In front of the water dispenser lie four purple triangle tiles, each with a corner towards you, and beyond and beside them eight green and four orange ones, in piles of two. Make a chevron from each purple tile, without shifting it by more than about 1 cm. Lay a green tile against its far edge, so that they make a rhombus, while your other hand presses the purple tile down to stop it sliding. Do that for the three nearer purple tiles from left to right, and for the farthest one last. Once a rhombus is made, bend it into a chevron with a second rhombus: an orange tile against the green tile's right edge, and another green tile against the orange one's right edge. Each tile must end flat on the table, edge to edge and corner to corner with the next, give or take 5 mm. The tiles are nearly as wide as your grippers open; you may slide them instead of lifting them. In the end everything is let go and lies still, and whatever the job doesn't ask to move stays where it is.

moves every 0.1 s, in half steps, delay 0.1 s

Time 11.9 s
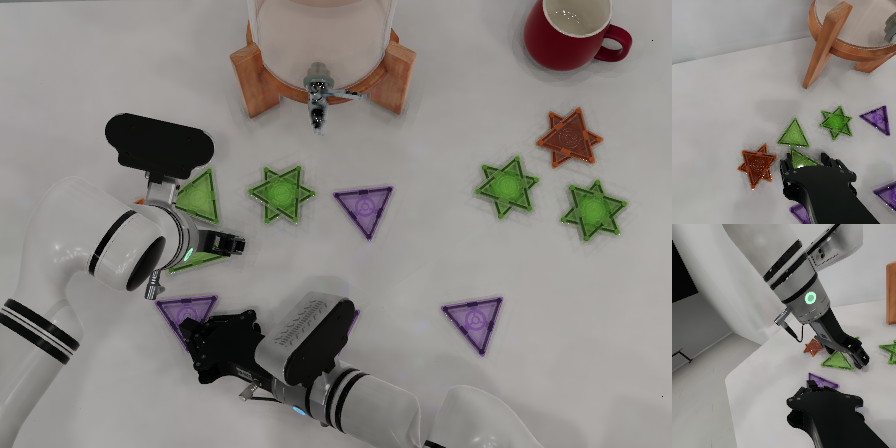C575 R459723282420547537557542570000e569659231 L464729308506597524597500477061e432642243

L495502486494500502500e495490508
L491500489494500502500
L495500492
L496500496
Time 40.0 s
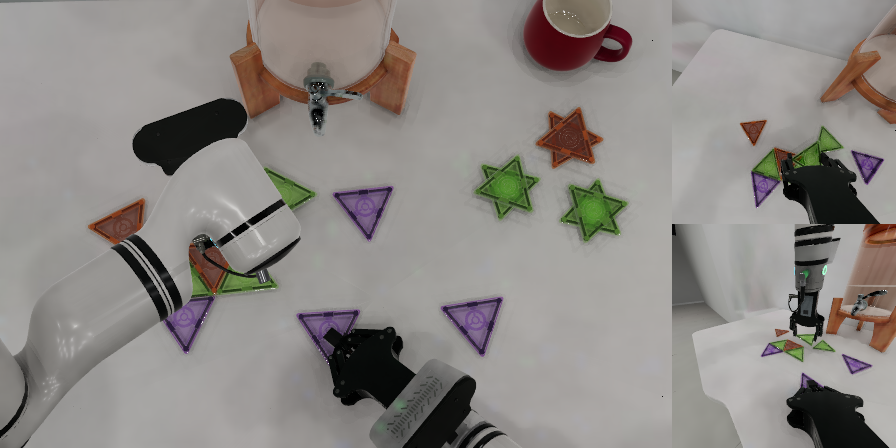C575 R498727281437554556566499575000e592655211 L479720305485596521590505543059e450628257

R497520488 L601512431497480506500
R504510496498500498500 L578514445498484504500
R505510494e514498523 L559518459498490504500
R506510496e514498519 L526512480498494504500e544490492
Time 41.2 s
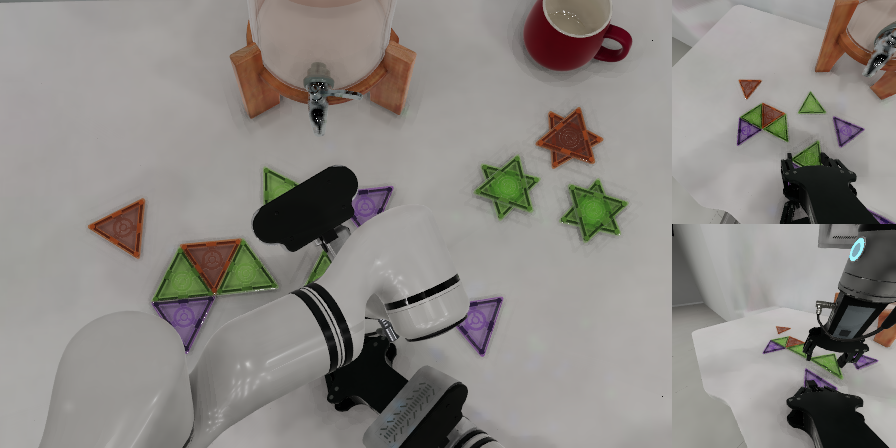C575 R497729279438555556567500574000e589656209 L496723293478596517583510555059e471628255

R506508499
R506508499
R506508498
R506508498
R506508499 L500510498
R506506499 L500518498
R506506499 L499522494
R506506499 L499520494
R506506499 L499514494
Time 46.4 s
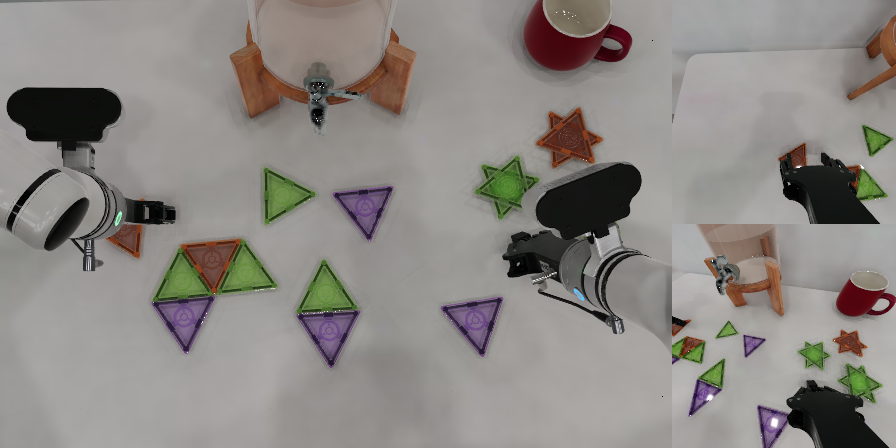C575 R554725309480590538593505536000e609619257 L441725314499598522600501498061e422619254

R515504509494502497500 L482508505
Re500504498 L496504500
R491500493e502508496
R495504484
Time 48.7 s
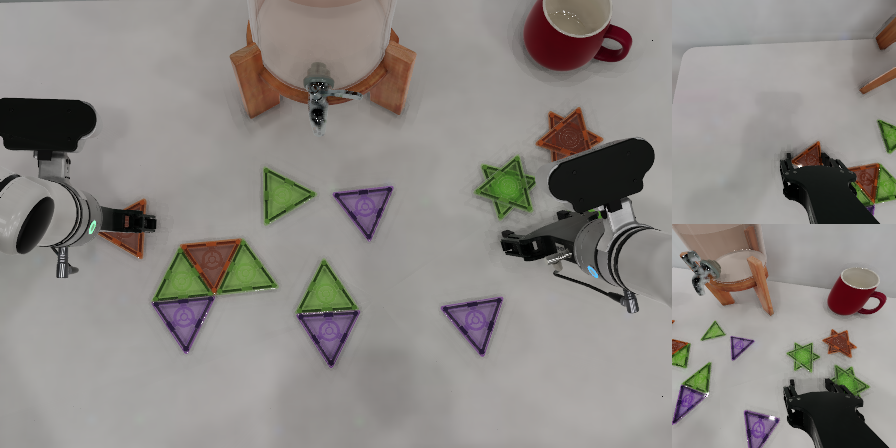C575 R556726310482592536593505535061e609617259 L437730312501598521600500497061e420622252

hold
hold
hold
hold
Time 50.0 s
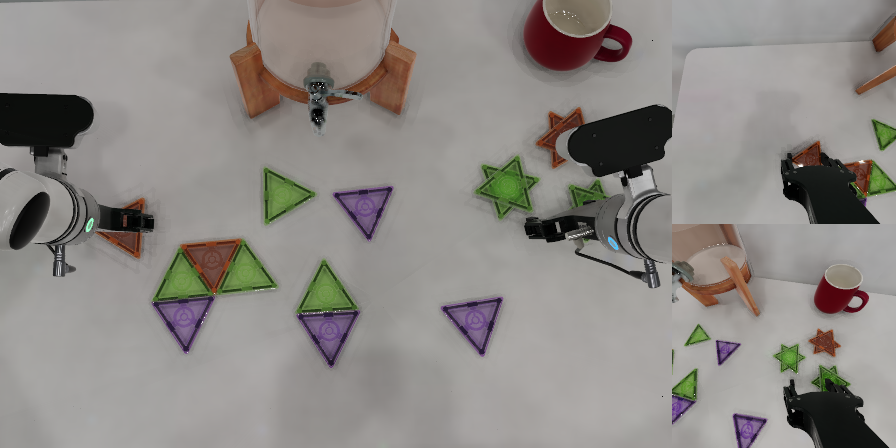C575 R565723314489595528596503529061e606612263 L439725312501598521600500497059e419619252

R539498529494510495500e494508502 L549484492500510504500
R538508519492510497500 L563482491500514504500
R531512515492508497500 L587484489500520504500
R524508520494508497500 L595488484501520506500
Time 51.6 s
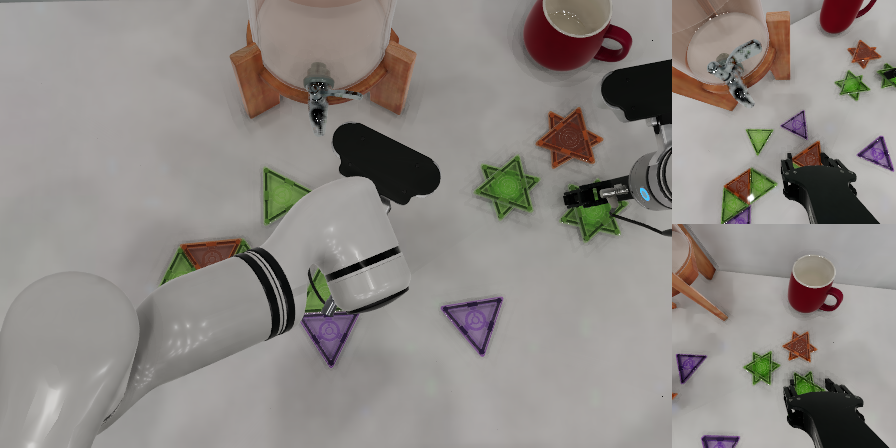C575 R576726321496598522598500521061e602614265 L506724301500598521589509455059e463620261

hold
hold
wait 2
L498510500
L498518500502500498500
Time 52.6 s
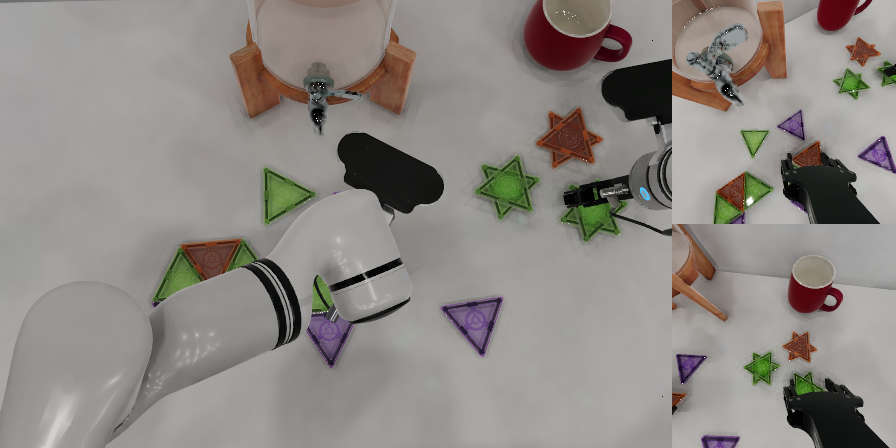C575 R576726321496598522598500521061e602614265 L506727301501598522589509455059e463622260

L494514497
L492510495
L492506495
L492502499
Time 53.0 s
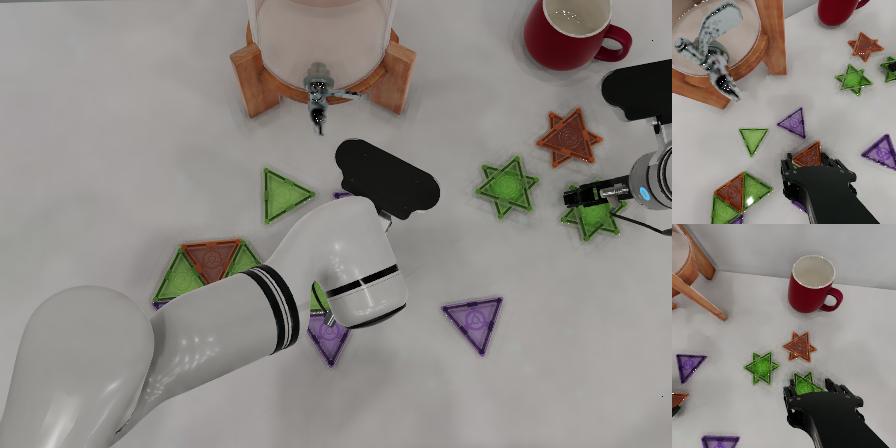C575 R576726321496598522598500521061e602614265 L506729300501598521589509455059e463623259

L494502502
L496502502
L496502502
hold
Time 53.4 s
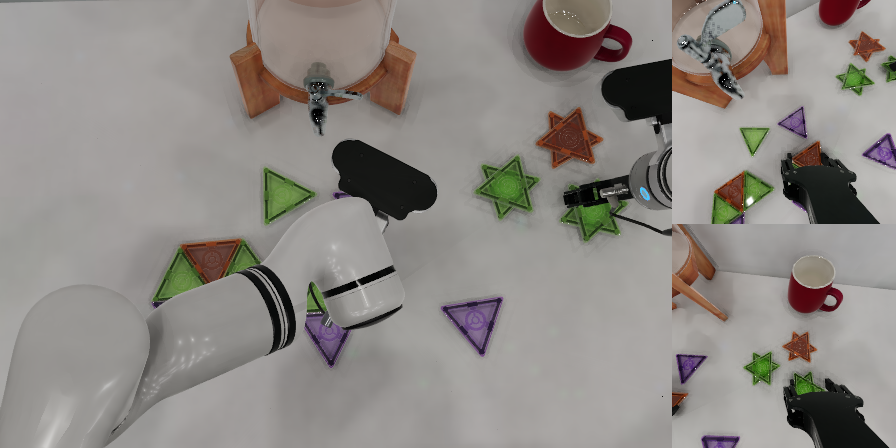C575 R576726321496598522598500521061e602614265 L505729300501598522589509455059e463623259

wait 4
L500500500502500500514
hold
hold
hold
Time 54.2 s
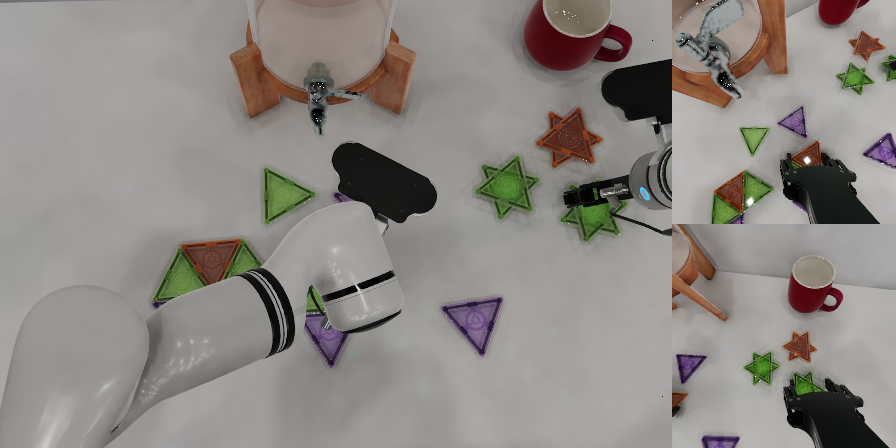C575 R576726321496598522598500521061e602614265 L505729300501597522589509455061e463623259

L502494500498500500500
L506490498
L508480499498498500500
L506474499496500502500
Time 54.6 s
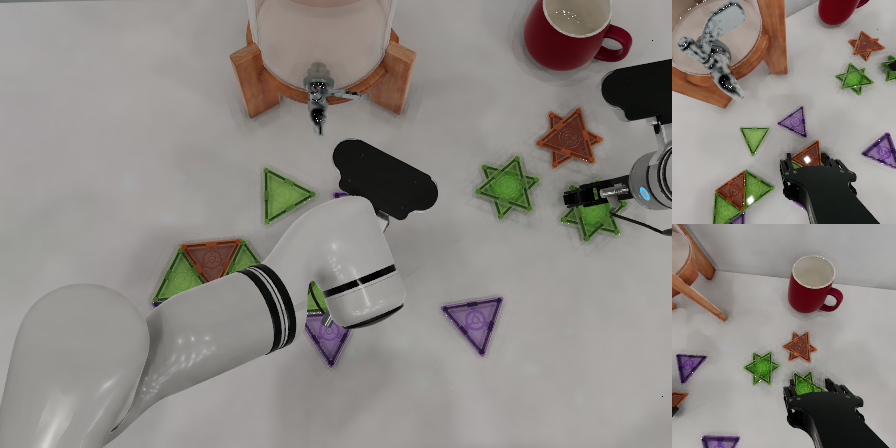C575 R576726321496598522598500521061e602614265 L505727300500598521589509455061e462622260

L490472519502490500500
L475474536508478495500
L453480560511468491500
L440488577515460489500
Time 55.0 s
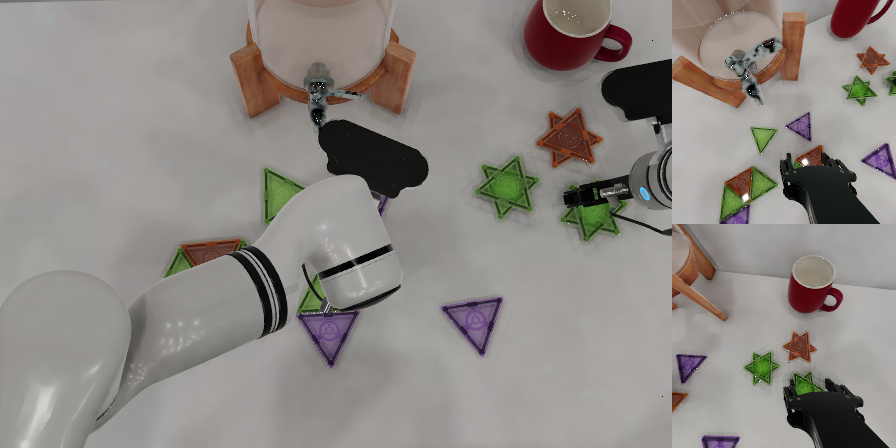C575 R576726321496598522598500521061e602614265 L501723306501597524595507468061e460620261

L433500584515456489500
L435510582515458489500
L449520562513464491500
L466526545509474493500
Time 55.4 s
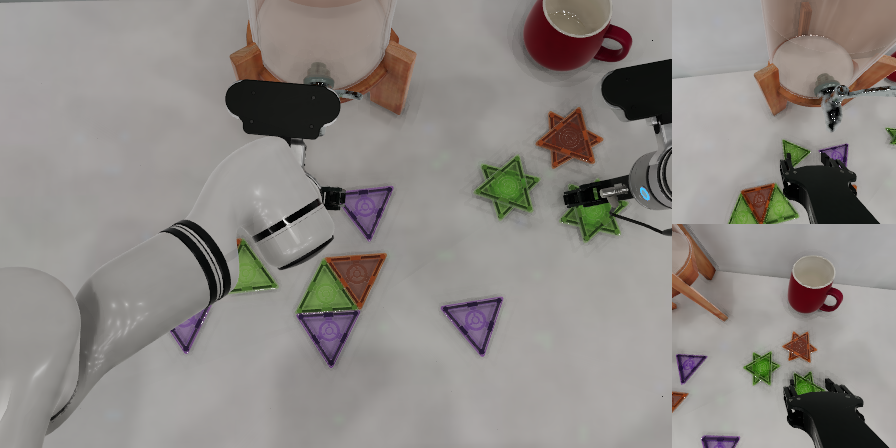C575 R576726321496598522598500521061e602614265 L487724323498594535600502499061e455622261

L491518517504488496500
L502506500
L508502495
L504502498
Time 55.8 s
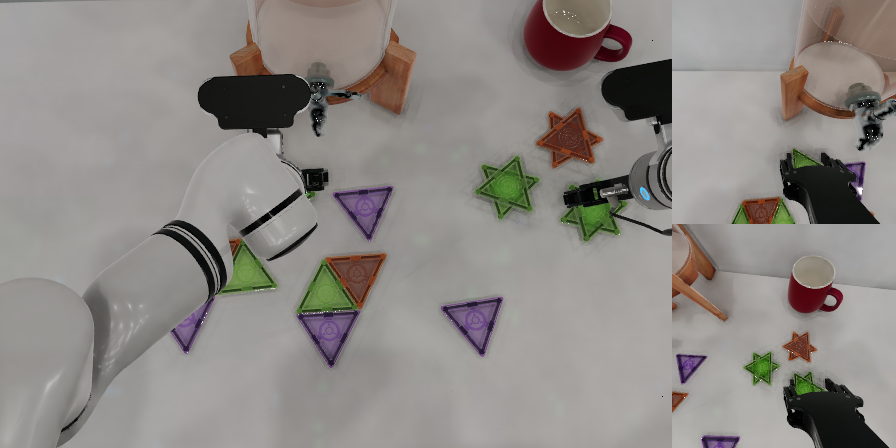C575 R576726321496598522598500521061e602614265 L486726325498593536600500504061e456624260

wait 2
L504510498502500500500
L504518498504500500500
L502518498
L504512496
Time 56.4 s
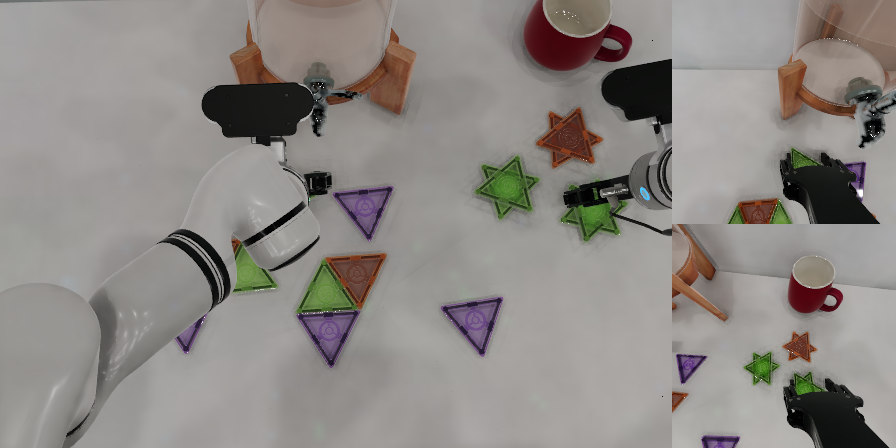C575 R576726321496598522598500521061e602614265 L486729325499593538600500504061e457625259

L507508493
L505504494
L501502492
L499502488496500500500
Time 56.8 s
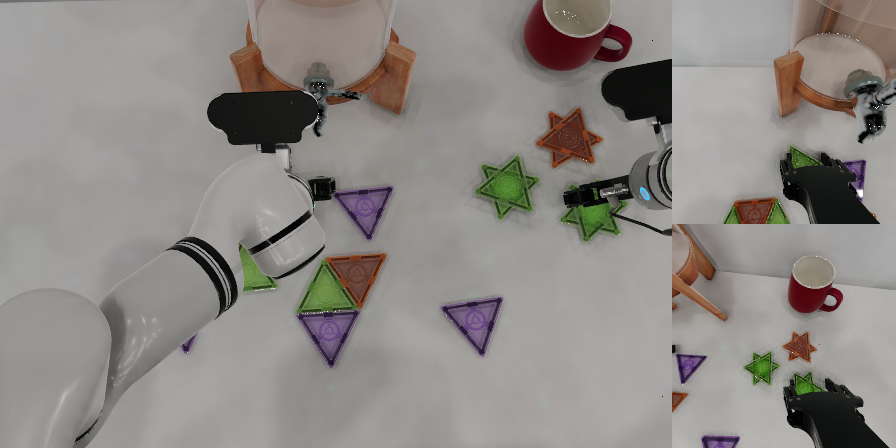C575 R576726321496598522598500521061e602614265 L488730324499593538600499504061e457626259

L495500488
L495500492
hold
hold
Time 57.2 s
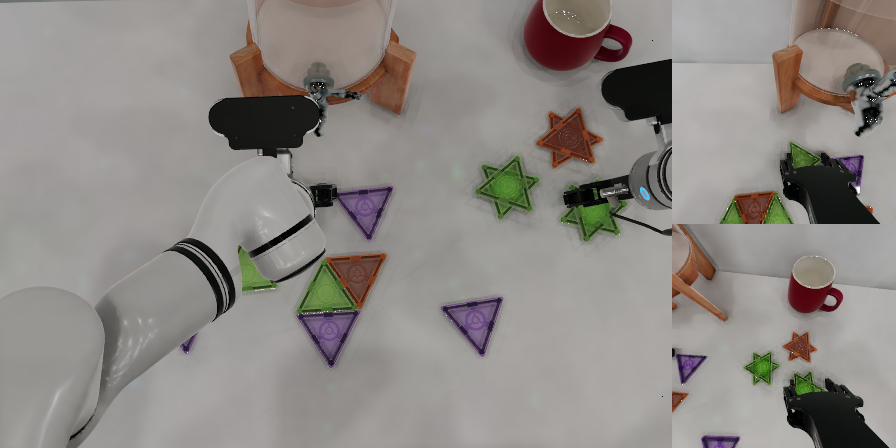C575 R576726321496598522598500521061e602614265 L488730322499593536600500504061e456626259

hold
hold
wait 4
L502500500500500500492
L502500500500500500492
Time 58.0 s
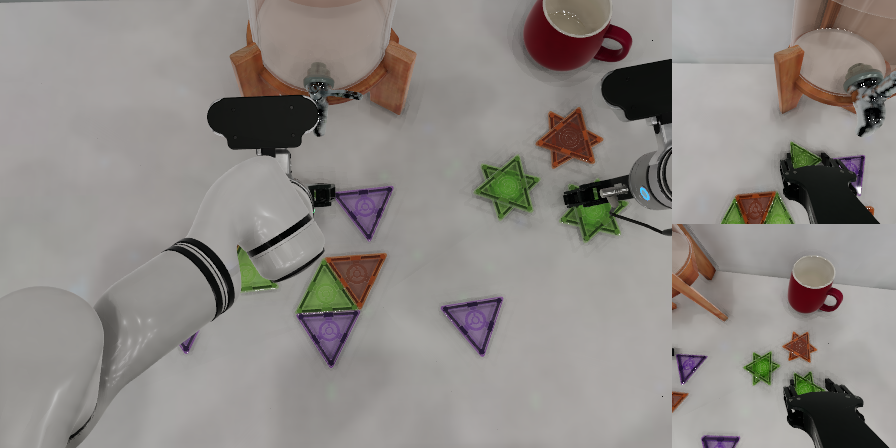C575 R576726321496598522598500521061e602614265 L487730322498593536600500504059e456626259

L504500500500500500494
L504500500500500500495
L504484498500502498495
L504466498500502498505
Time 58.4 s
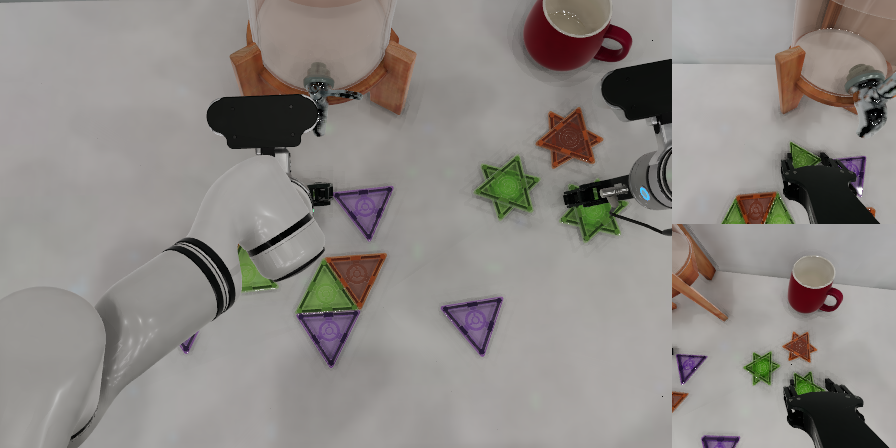C575 R576726321496598522598500521061e602614265 L488729322499593536600499504059e456625259

L511464491500506502500
L526470480500512504500
L557474457500524504500
L568474444499530506500
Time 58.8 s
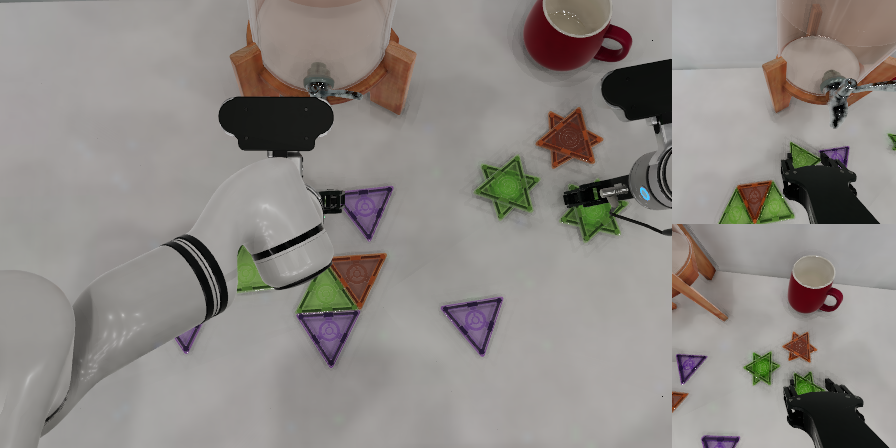C575 R576726321496598522598500521061e602614265 L493723316500593536600502495059e454621261

L585482431499534506500
L590490424499536508500
L592502422497538508500
L584508429499536506500
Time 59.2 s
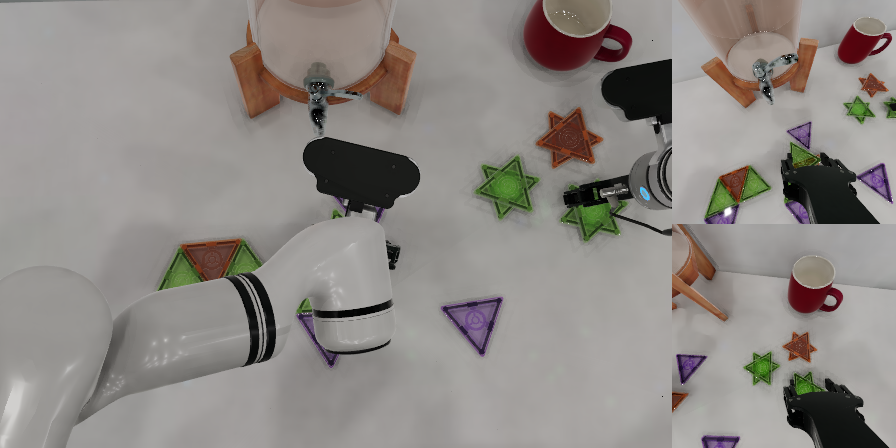C575 R576726321496598522598500521061e602614265 L510721302504594533595507470059e460620261

L563514443498526504500
L548516456498520504500
L524510480500510502500
L511504491
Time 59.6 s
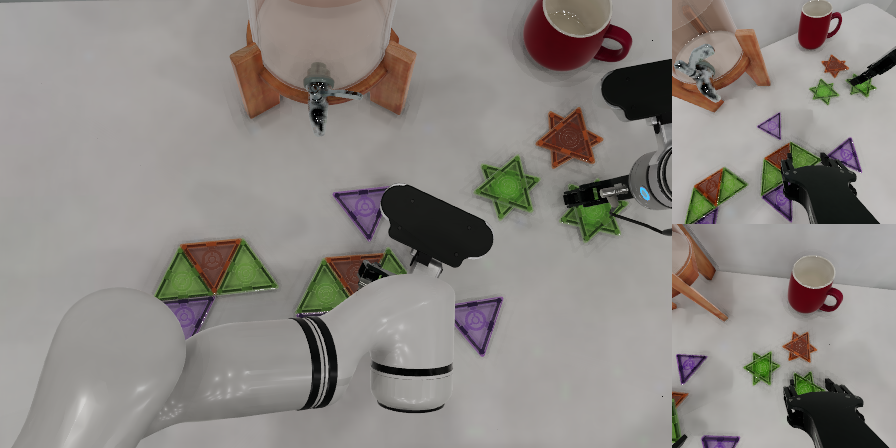C575 R576726321496598522598500521061e602614265 L520724293506595532590509457059e467621259

hold
L504500500
L504500500
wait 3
L500508500504500500500
L500516500506500498500
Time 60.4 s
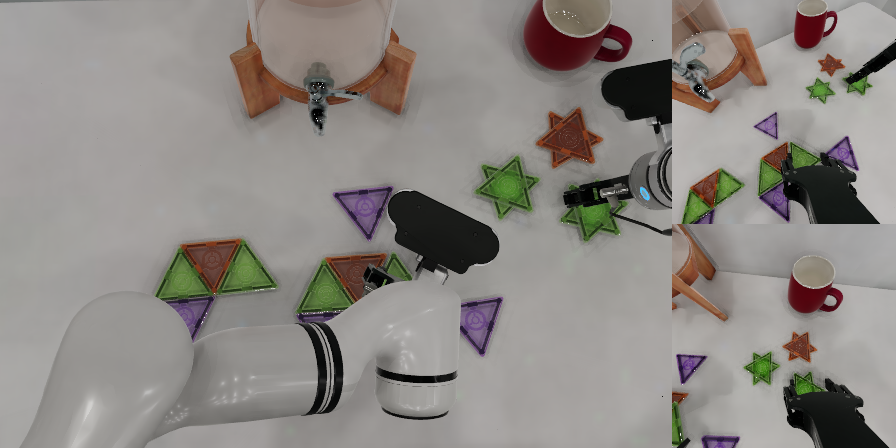C575 R576726321496598522598500521061e602614265 L520724294506594534590510458059e468622259

L500520496
L498518496504502498500
L498512498
L498512496
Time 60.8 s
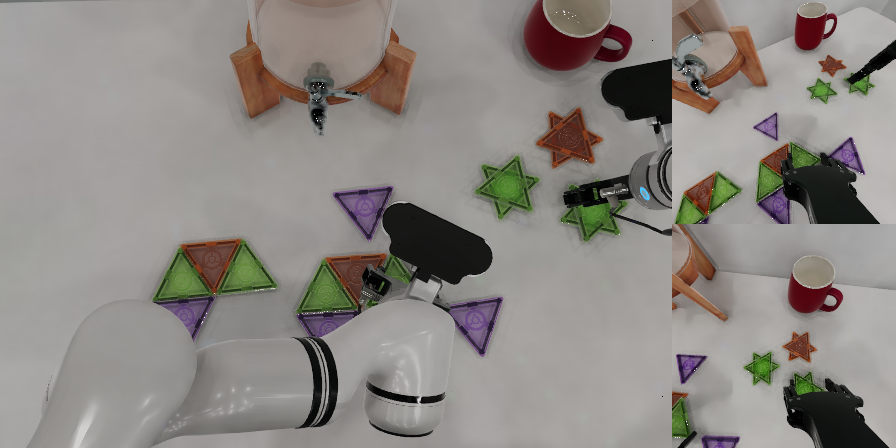C575 R576726321496598522598500521061e602614265 L520727293508593536590509457059e468624258

L496512500
L492510501
L492506501e488514495
L494502501e490512497
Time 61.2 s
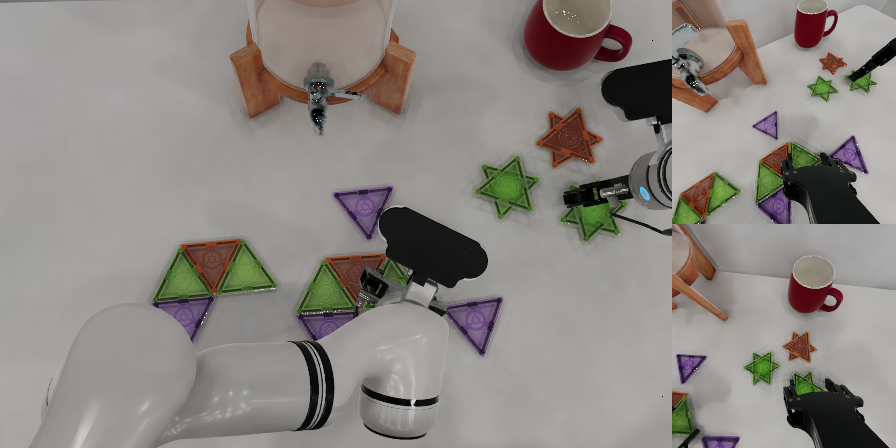C575 R576726321496598522598500521061e602614265 L519728294508593537589509456059e467625257

L496502496
hold
hold
hold
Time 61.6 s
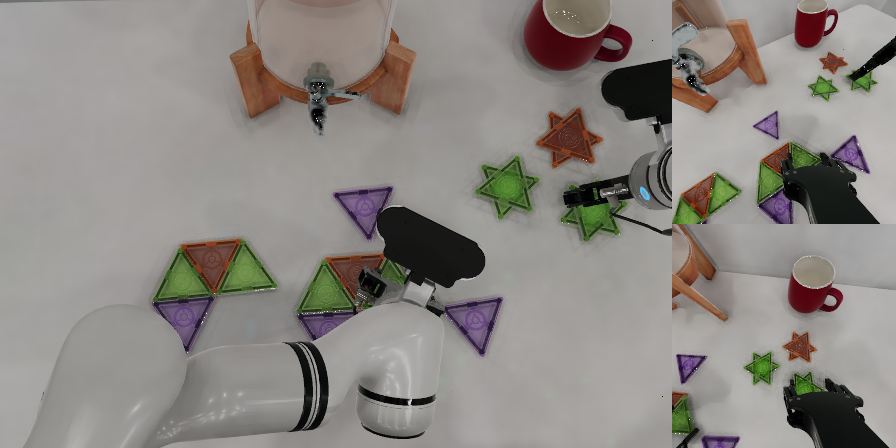C575 R576726321496598522598500521061e602614265 L519729293508593536590509457059e466626257

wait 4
L500500502500500500514
hold
hold
hold
L504496498
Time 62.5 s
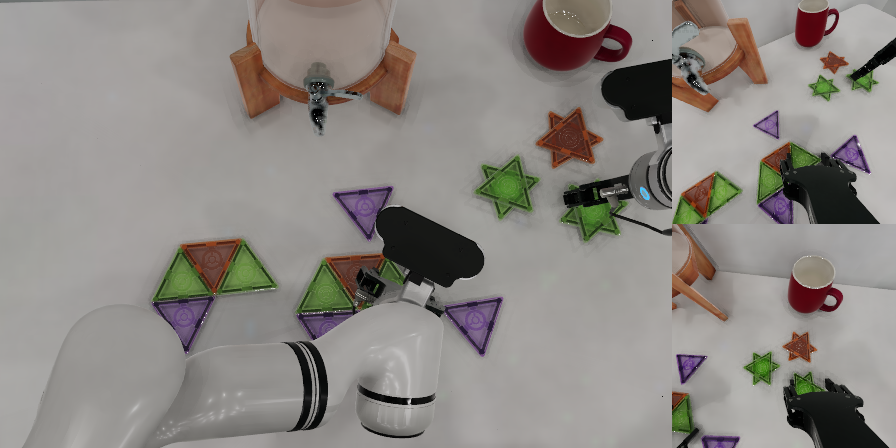C575 R576726321496598522598500521061e602614265 L519729294508593536590509457061e466626257

L508490497
L506482498496500502500
L502474500494500502500
L504474502502504498500
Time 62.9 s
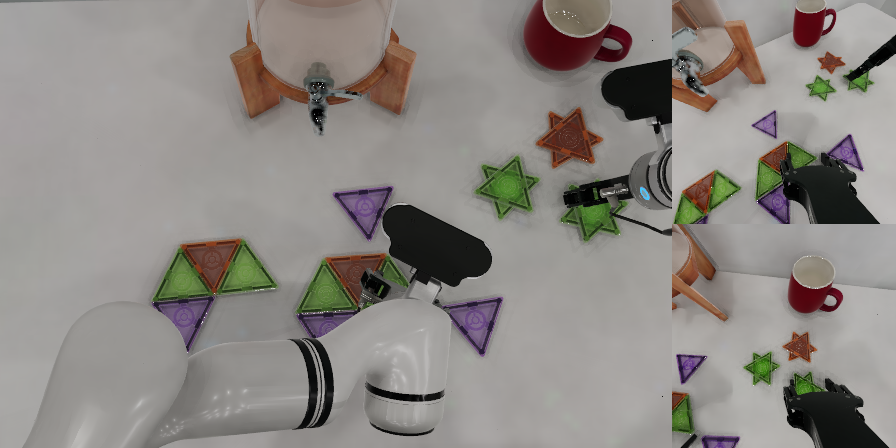C575 R576726321496598522598500521061e602614265 L520726293507594533590509456061e465625258

L508478499509512491500
L513478491515520483500
L517474489520524478500
L524474480524530474500
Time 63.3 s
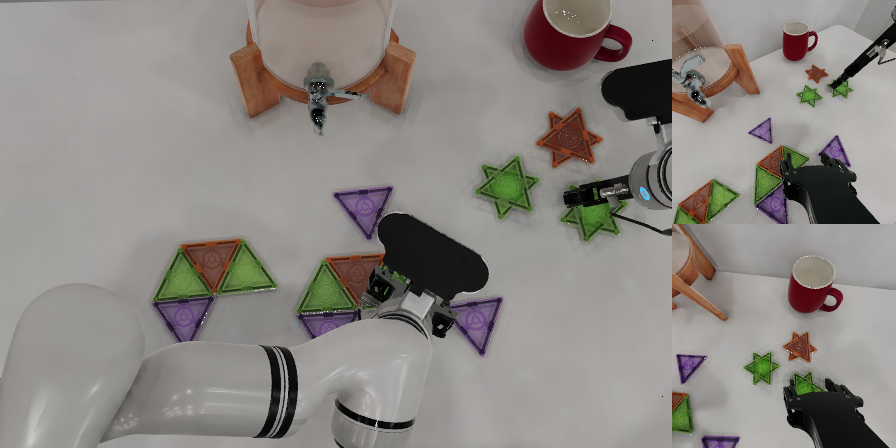C575 R576726321496598522598500521061e602614265 L523720291522588541584504446061e457625258

L532478473526534472500e411556469
L534488469526534470500e409576447
L533498465523532468500
L529506465522530472500
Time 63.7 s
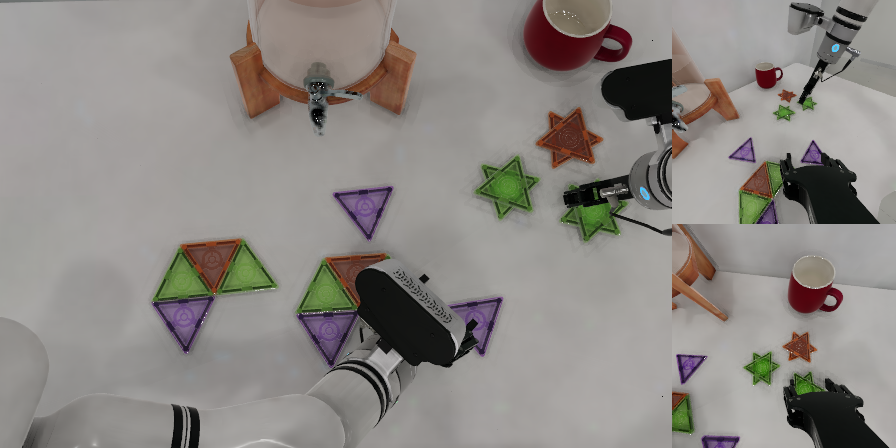C575 R576726321496598522598500521061e602614265 L532717285552571547568499427061e441636251

L528510472520526476500e444572408
L518516478515520483500e460566409
L512518479509512485500
L507510487505506492500
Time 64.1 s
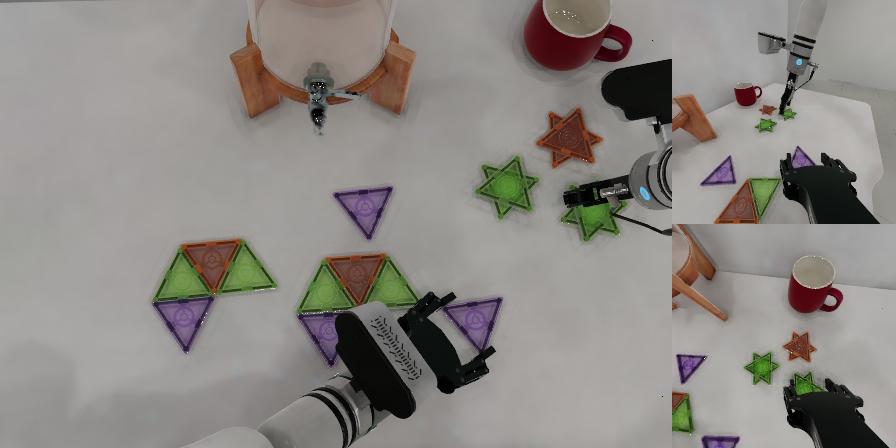C575 R576726321496598522598500521061e602614265 L536718281568557546555501417061e433646237

L503504492
hold
hold
hold
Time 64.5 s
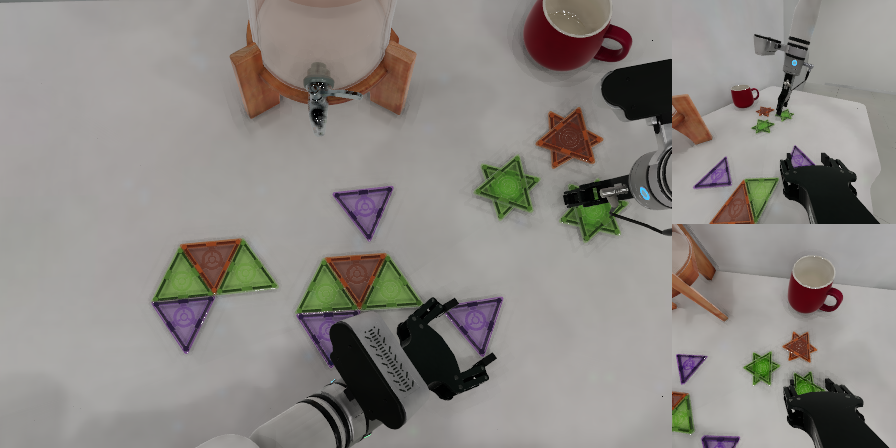C575 R576726321496598522598500521061e602614265 L536719281569556546555501416061e432649233

R500510500 L502500500498500500460
R498518498502500502500 L502500500500500500460
R498518496 L502498500500502500460
R505514492 L500500498500502500471
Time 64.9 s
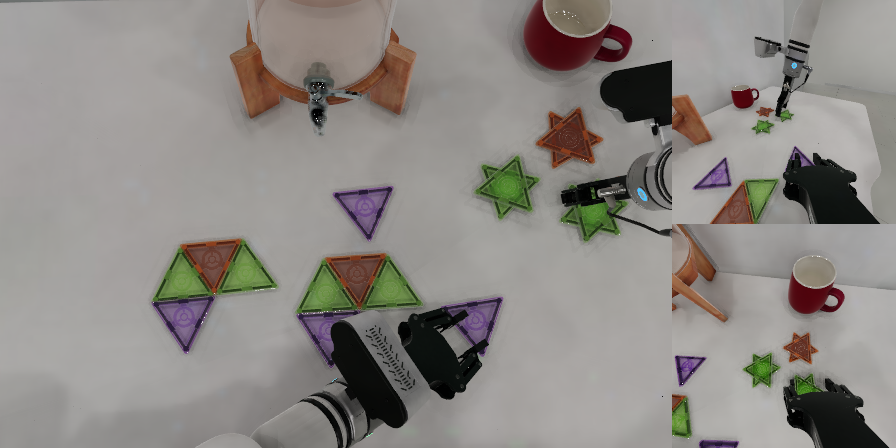C575 R575728321495597523598500520061e602615265 L537719280569556546555500416017e432649233

R509510493 L498502500500500502484e499504492
R509506493
R507504489
R507502487496500498500
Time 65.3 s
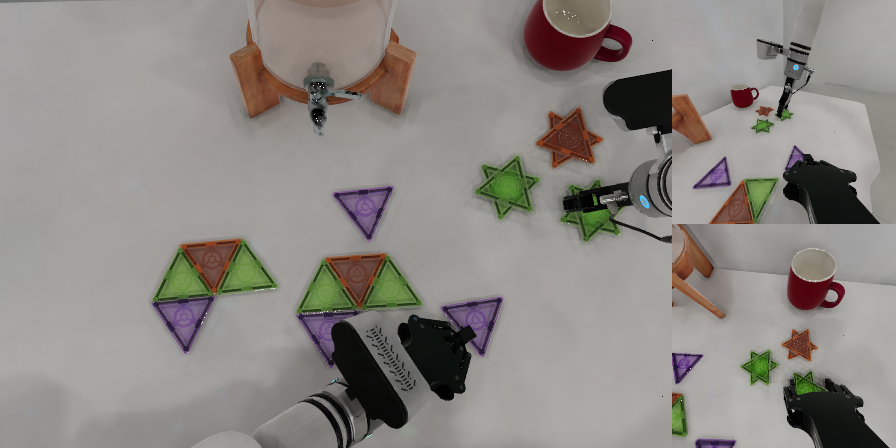C575 R576729320495597523598501520062e603616264 L537719280569556546555500417000e432649232

R507502483494500499500
R503500492
hold
hold
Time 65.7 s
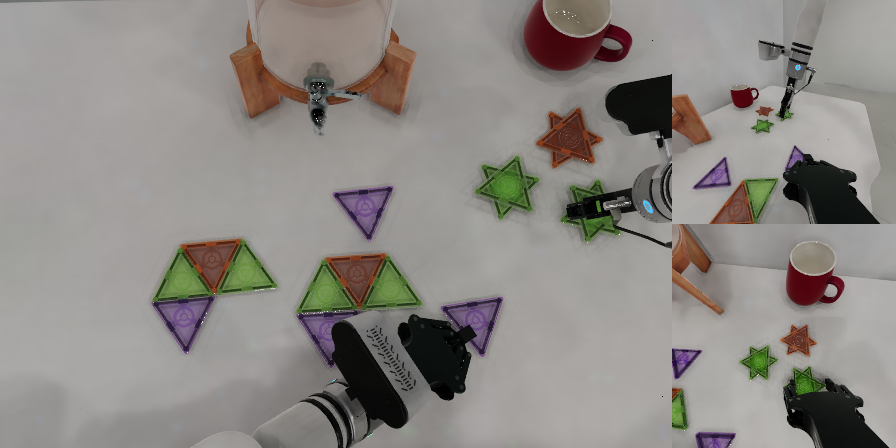C575 R577729318495598520598500520062e603615264 L536719281569556546555501416000e432649232

hold
hold
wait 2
R500500500500500500492 L504498502
R500502500500500500492 L508496503
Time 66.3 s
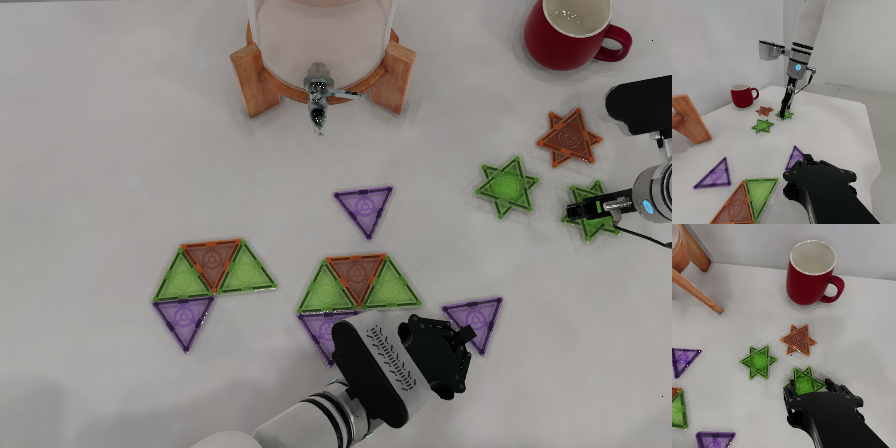C575 R577729318495598520598501520059e603615264 L537719280569556545555500416000e433649233

R500502500500500500494 L513498507
R500502500500500500495 L515504509
R500484500500500500495 L515512509
R500468500500500500505 L514516505e519514484
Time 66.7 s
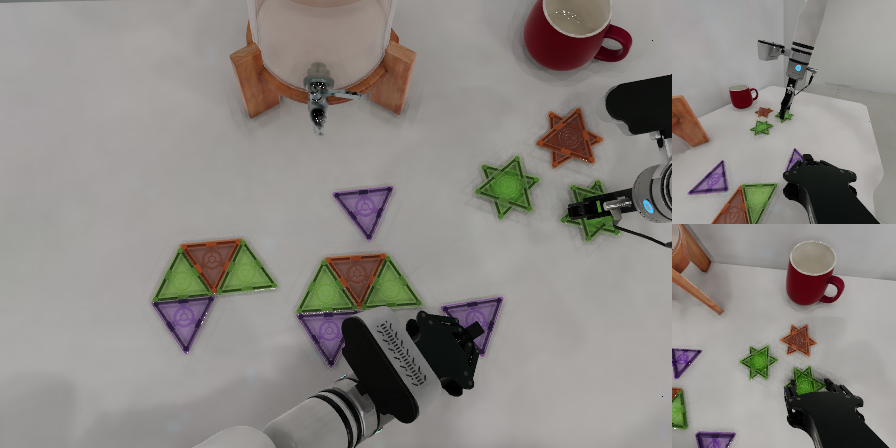C575 R577728317495598520598501520059e603614265 L539720282569556546555500416000e435650233

R483466493500508498500 L510516503e516516479
R466474483500516498500 L508520499
R437478467500520496500 L504518500
R422480456501530492500 L502514500
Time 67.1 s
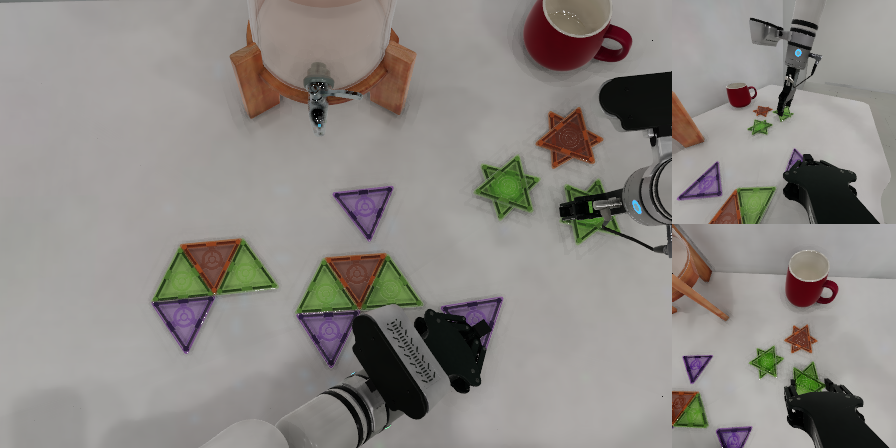C575 R569722312501598520600498501059e599612268 L541723282569556545555500416000e439654228

R399488448501530492500 L508520503502500498500
R391496443499530492500e422542529 L514528505503500494500
R395506443498530494500e412552523 L508526495500500498500
R399514442498530494500 L499520488
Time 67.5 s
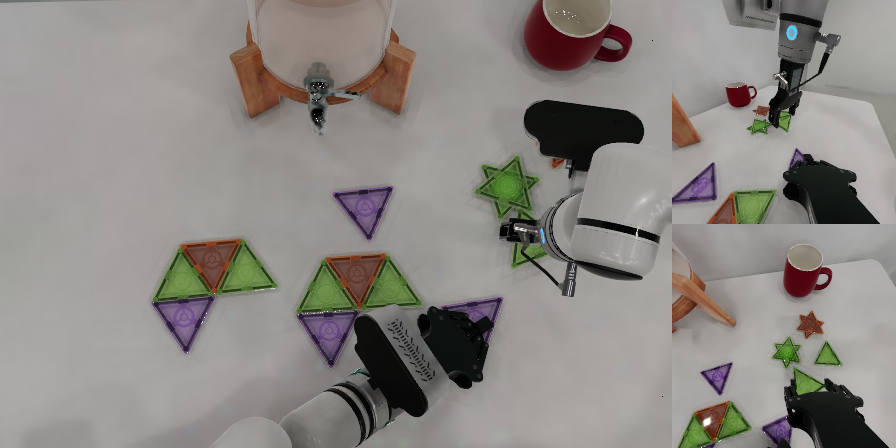C575 R552721303510598518597494478059e588615272 L543728283570554546555500416000e442656224

R424516456498522494500 L498510496498502504500
R439516469500516496500 L496510498e497494512
R473510486500510498500 L494508499
R488504495 L492508501
